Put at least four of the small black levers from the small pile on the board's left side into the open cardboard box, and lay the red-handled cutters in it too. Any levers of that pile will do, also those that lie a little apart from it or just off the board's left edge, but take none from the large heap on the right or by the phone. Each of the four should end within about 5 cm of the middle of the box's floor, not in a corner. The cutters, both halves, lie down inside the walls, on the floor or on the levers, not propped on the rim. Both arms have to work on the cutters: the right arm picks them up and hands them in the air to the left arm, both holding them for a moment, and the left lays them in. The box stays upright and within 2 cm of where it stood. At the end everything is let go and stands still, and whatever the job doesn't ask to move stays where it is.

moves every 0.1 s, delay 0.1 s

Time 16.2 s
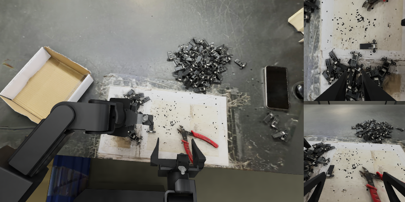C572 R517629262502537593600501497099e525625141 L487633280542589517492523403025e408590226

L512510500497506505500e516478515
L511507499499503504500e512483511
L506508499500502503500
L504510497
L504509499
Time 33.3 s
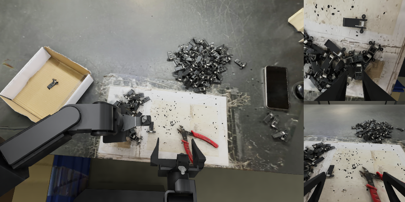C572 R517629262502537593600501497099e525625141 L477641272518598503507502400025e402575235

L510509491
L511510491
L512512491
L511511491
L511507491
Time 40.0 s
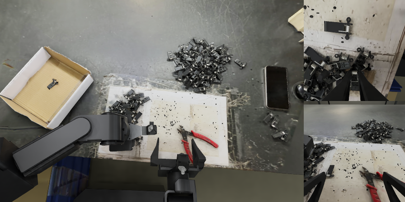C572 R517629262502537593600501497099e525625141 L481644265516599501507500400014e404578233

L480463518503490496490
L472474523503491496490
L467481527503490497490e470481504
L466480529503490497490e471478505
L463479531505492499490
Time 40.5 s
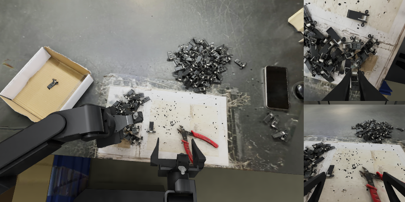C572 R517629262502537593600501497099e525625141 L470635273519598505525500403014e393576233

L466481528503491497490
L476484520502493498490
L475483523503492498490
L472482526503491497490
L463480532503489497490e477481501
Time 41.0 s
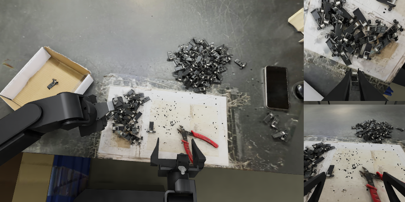C572 R517629262502537593600501497099e525625141 L459633279521598508535501406014e385572233

L468483527503490499490e482481502
L467484527503491500490
L470487524502492498490
L461488529502489498490
L467487525502490499490
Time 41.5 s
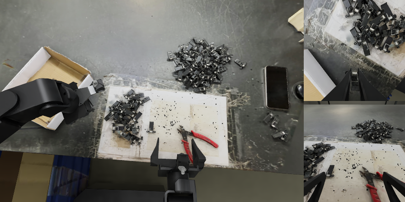C572 R517629262502537593600501497099e525625141 L448631288521597512546501411014e379569233

L468485526503490499490
L469484527503490497490
L461485530503489497490
L465486525503490499490
L466486525502490499490
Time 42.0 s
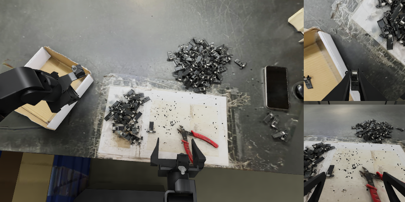C572 R517629262502537593600501497099e525625141 L434631297520597516559501419014e375567232

L468486526503491497490
L461485531503488497490
L467485524503490498490
L469495522503489498490
L470504523503488498490
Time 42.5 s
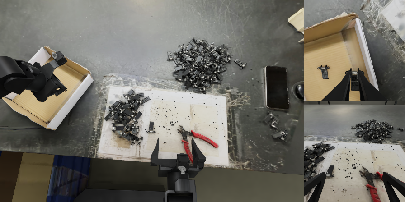C572 R517629262502537593600501497099e525625141 L423631306521596521568501427014e374565232

L470508521502487498490
L480510516502490499490
L496510511502494498490
L503512506501496498490
L502509505501496498490
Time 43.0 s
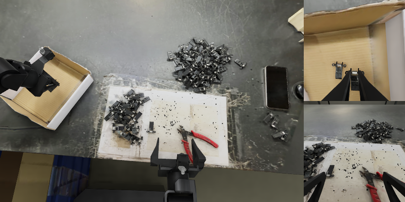C572 R517629262502537593600501497099e525625141 L414639311519595525578501438014e375566232

L499503506501496499490
L499500506
L502499506
L504500506
L503501505
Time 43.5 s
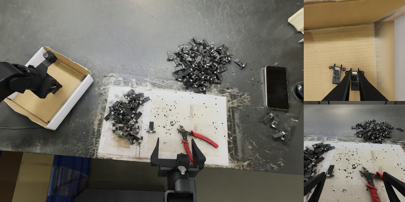C572 R517629262502537593600501497099e525625141 L413643312518595526580501441014e377568232

L503501505
L502500505
L502497505
L503495505
L503493505
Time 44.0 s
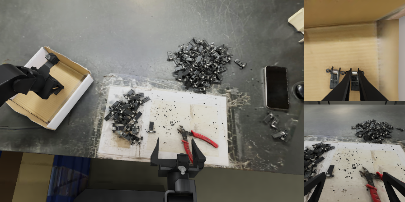C572 R517629262502537593600501497099e525625141 L413646312519595526581500441014e379569233

L503493505
L504493505
L503493505
L503493505
L501495504
L501496503
L501496502
L501496502
L501497502
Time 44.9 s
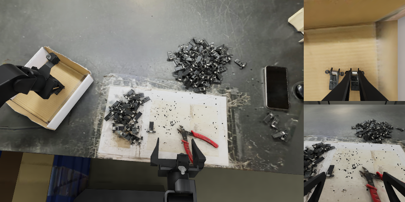C572 R517629262502537593600501497099e525625141 L414646312519595526581500441014e380569233

L500498501
hold
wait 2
L500500500500501500514
L500500500500500500510
L499500500500500500508
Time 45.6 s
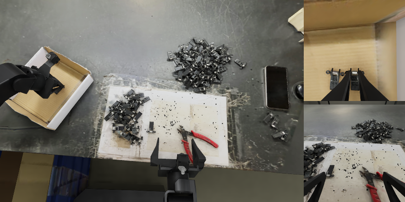C572 R517629262502537593600501497099e525625141 L414645312519595526581500441023e380568233

hold
hold
hold
L499491500
L500481500
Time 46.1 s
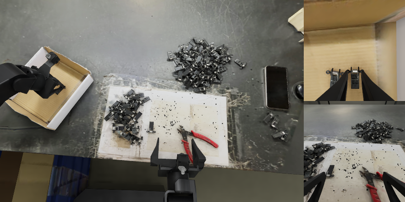C572 R517629262502537593600501497099e525625141 L414645312518595526580500441023e379567233

L503471500501506500500
L500465499501510500500
L503465495500513501500
L510468491500516501500
L521480485500516501500
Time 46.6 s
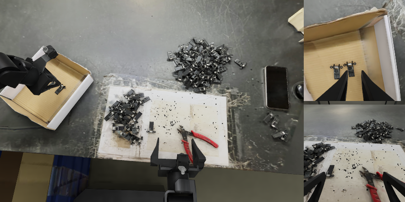C572 R517629262502537593600501497099e525625141 L418632310521595522570501428023e375564233

L526491481500515502500
L522499481499513501500
L521501481499512501500
L524503479499513502500
L527502479499513502500
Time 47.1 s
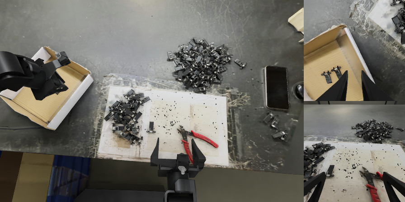C572 R517629262502537593600501497099e525625141 L429627303523596517551503414023e375562234

L528504479499514502500e508509500
L535505476499516501500e512511501
L536506477498513499500
L535505477498514501500
L532506478498515502500
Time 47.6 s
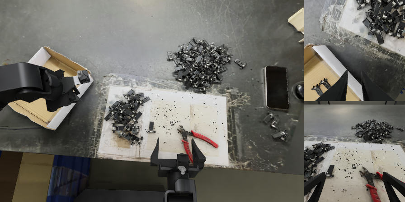C572 R517629262502537593600501497099e525625141 L442627294523597511530503405023e379564234

L531506480499513501500
L532507479499513501500
L531508477499515502500
L529508479499514502500
L532507478499514501500
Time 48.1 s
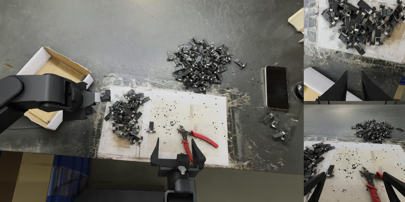C572 R517629262502537593600501497099e525625141 L456630283521598503505502400023e388565236

L530508479499514502500
L527508481498512502500
L522510485499509501500
L514512489499507501500
L508512491498505502500
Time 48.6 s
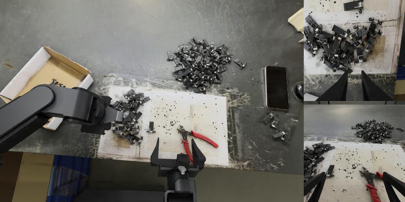C572 R517629262502537593600501497099e525625141 L468632276519598499486502401023e396565238

L507510494499503502500
L506510496
L503511496
L500514496
L501515495
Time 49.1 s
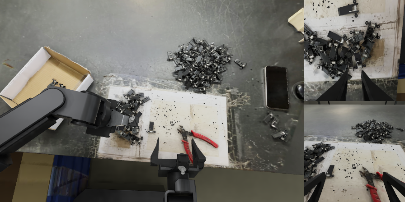C572 R517629262502537593600501497099e525625141 L470635275518598499482503402023e400566238

L502515495
L502513495
L501510495
L500508495
L500507496
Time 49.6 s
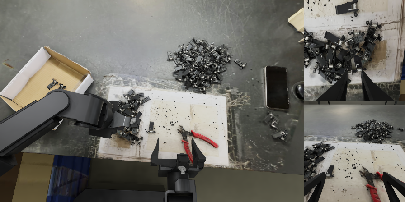C572 R517629262502537593600501497099e525625141 L470638274518598499482502402023e401567238

L500506496
L500506496
L500507496
L501505497
L501502498
hold
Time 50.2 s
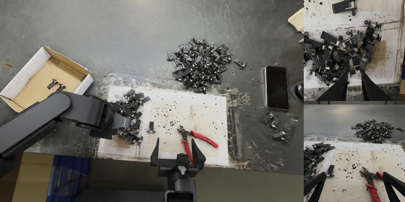C572 R517629262502537593600501497099e525625141 L471639274518598498482501402023e401568237

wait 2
L497501499500498499500
L495501498500495499500
L491502496499493500500
L486502496499491499500
L485504499500492499500
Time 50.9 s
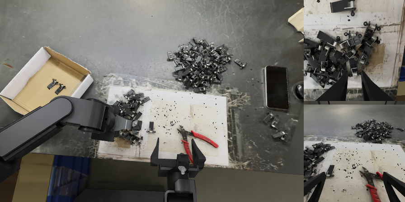C572 R517629262502537593600501497099e525625141 L470641272517599499489501401023e400570237

L487505498500495499500
L493508499
L496508500
L494509502
L494506502
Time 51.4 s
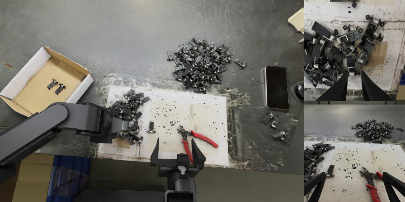C572 R517629262502537593600501497099e525625141 L468644271518598500494501400023e397573235

L494506503
L496507503
L496509502
L499509500
L501506499
